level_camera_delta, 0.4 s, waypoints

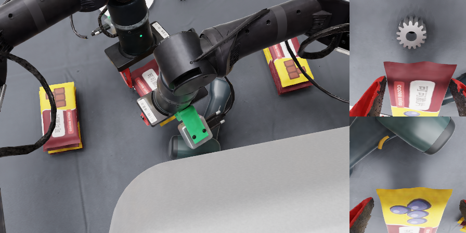R -11 681 220, -10 99 5, -83 -6 -55, 87. L -54 689 288, 12 96 -25, 83 4 56, 66. Camera 785, 0 96 28, 100 0 0

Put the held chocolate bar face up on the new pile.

R500502499500500500497 L499500500500500500459
